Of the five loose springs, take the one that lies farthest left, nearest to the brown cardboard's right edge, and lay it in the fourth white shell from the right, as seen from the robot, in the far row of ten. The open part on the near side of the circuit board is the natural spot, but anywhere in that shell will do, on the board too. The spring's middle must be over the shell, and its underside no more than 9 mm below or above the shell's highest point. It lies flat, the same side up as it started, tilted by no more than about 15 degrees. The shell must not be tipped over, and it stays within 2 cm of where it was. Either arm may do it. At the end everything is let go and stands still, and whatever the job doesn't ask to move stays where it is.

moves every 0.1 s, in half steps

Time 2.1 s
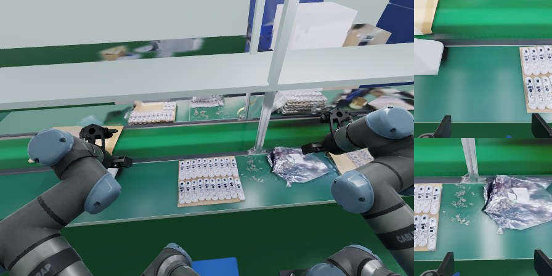C545 R597641369498588548600499506088 L413638357494587548600502507088

R492510506499498498491
R486520513497494499491
R468544531496488495482
R453566545493480495482
R431596564489472492480
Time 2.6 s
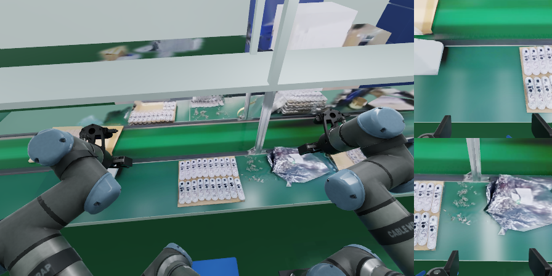C545 R594645372497588547599498511075 L413638357494587548600502507088

R416618579487464491482
R404638586483456488480
R400648591480452487482
R396656593480446485480
R396660593477442485481
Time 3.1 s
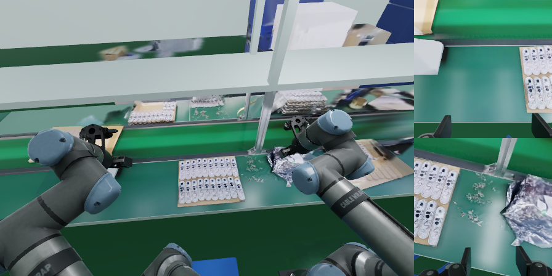C545 R580665385493592538594494533052 L413638357494587548600502507088

R398664592476438483479
R400666591474434484481
R401668590473432482479
R403666589474432484482
R406670586476432483482
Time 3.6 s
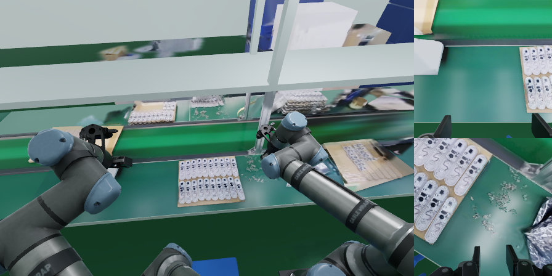C545 R566687397492597524579492560032 L413638357494587548600502507088

R407674583476434483484
R412676576476438483491
R419678571477440485493
R429668559480446485500
R439660549480450487500
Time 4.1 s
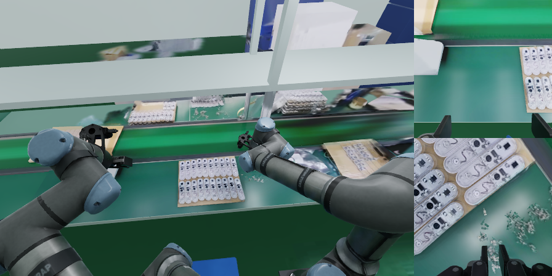C545 R554713409495599509555495584016 L413638357494587548600502507088

R456634537484458490500
R467614527487464491500
R477586518490474494500
R484566512493482495500
R490548507496488497500
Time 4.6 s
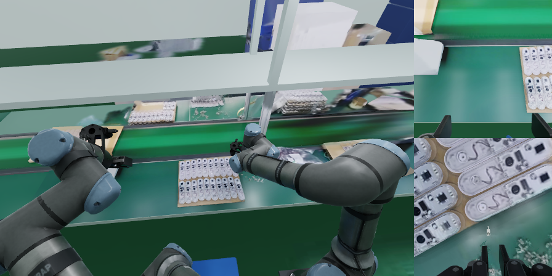C545 R548731414499600501537500593016 L413638357494587548600502507088

R494534505497494499500
R495522503
R496514502
R496508502
R498504501
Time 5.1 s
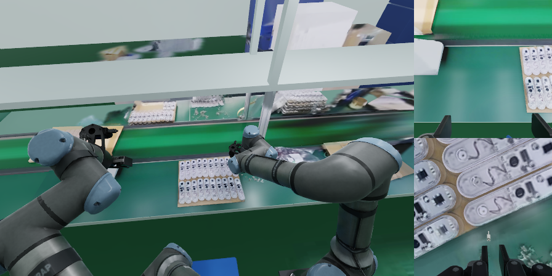C545 R547735414500600500535500594016 L413638357494587548600502507088

hold
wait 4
R497510499
R496520497500502500500
R496536495500504500500
R495548494
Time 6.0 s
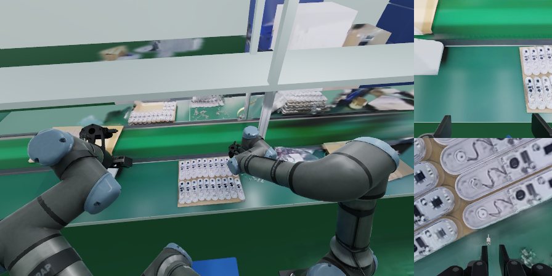C545 R547736414499600500535500593016 L413638357494587548600502507088

R497550493
R497546495
R499538494
R500530496
R500520496
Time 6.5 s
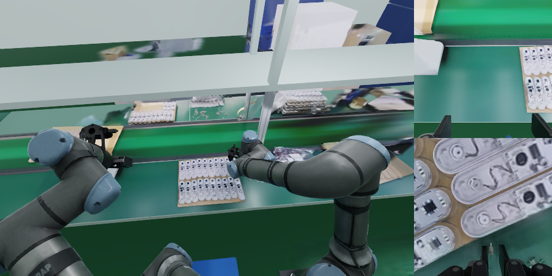C545 R546743414499600500537500593016 L413638357494587548600502507088

R500514496
R500508496
R500504496
R501504497
R501502497
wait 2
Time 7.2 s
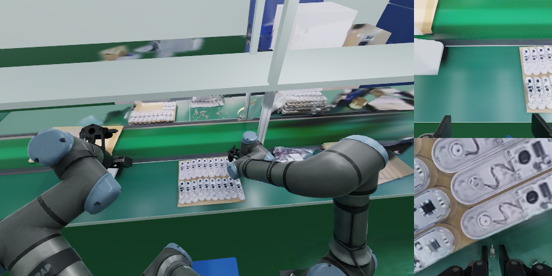C545 R546744414500600500537500593016 L413638357494587548600502507088

R501502497499502498485
R499502498500502500485
R500500500500502500485
hold
hold
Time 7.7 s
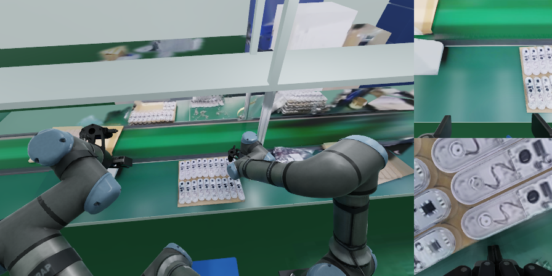C545 R546744413500600500538500593003 L413638357494587548600502507088

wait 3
R500490500
R502480499
R498456501
R493430503
R455422513
R417420520
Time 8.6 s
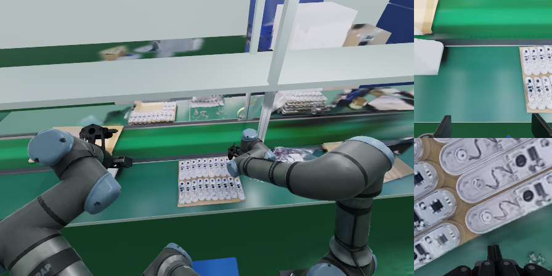C545 R546740413500600499538501593003 L413638357494587548600502507088

R369440528
R334460534
R323484535
R322502533
R349518529
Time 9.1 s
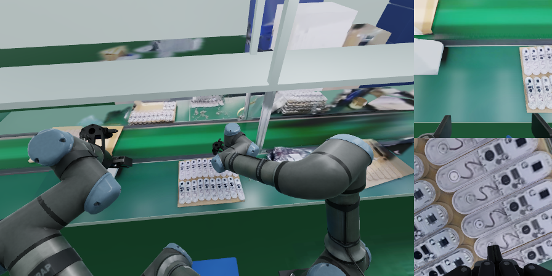C545 R523733418500600500538500593003 L413638357494587548600502507088

R375530523
R415534517
R444536512
R466530508
R481526507
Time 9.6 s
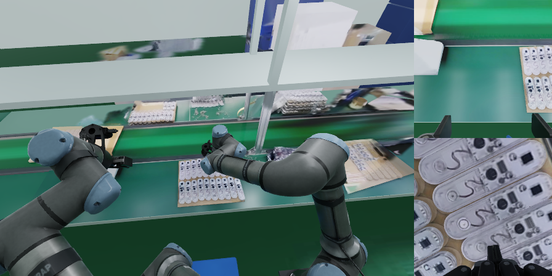C545 R510738420500600499538500593003 L413638357494587548600502507088

R489516505
R493510503
R495504504
R495500504
R497498504
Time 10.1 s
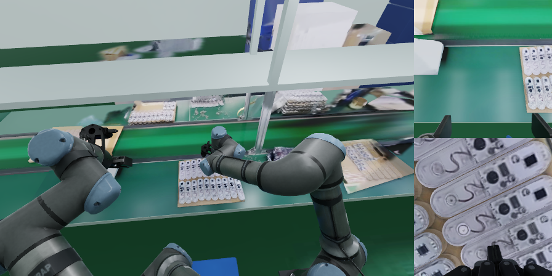C545 R509740420500600500538500593003 L413638357494587548600502507088

R497498504
R497496504
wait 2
R500500500500498500514
R500500500500500500510
R502500499500500500510
R502500499500500500510
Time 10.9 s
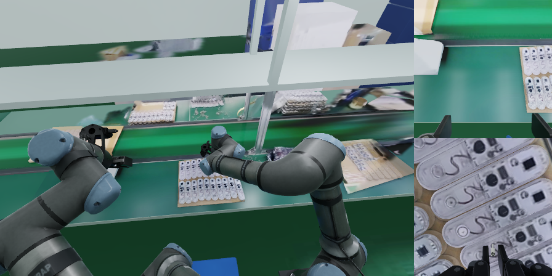C545 R509740421499600500537500593014 L413638357494587548600502507087

R502498499
R502496499
R502482499
R502468499
R502442499
R500418500
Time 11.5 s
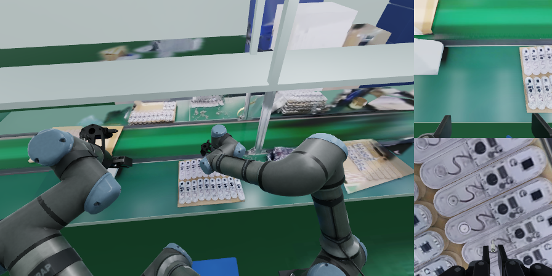C545 R509738420500600500537500593013 L413638357494587548600502507087

R498408501
R498406501
R500422500
R500438500
R500458500
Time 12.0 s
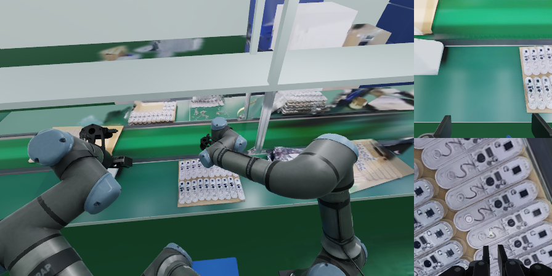C545 R509725420500600500537500593013 L413638357494587548600502507087

R500474500
R500484500
R498490501
R498494501
hold
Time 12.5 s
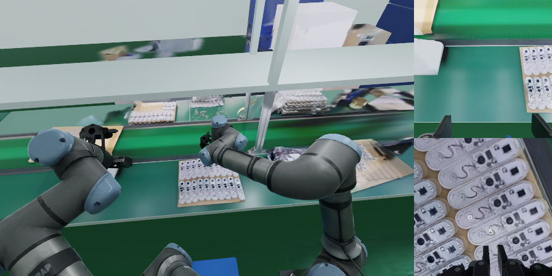C545 R509722420500600500537500593013 L413638357494587548600502507087

hold
hold
hold
hold
hold
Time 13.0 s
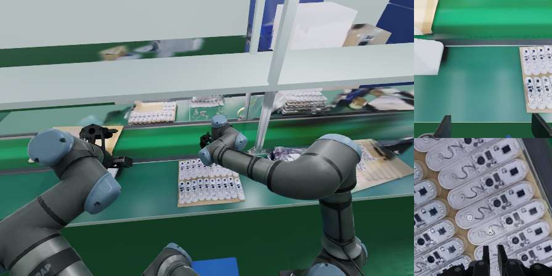C545 R509722420500600500537500593013 L413638357494587548600502507087

hold
hold
hold
hold
hold
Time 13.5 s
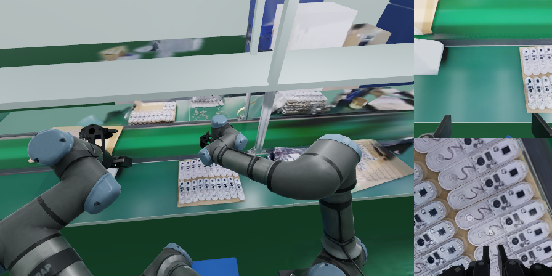C545 R509722420499600500537500593013 L413638357494587548600502507087

hold
hold
hold
hold
hold
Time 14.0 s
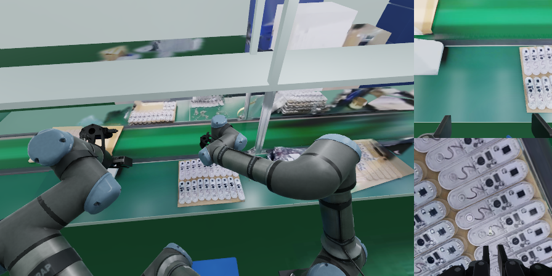C545 R509722420499600500537500593013 L413638357494587548600502507087

done
